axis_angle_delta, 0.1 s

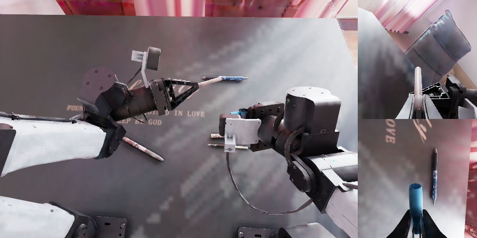R 285 -140 106, 68 34 -65, 68 5 73, 9. L 312 -9 179, 37 -93 -1, -61 -25 75, 9. Camera 59 -11 557, 41 6 -91, 7 -100 -3

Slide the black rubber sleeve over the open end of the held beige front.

right position: 3.3 0.4 4.7; rotation: 0.15 -0.99 0.08 19.2; gripper: 0.6
left gripper: 0.0
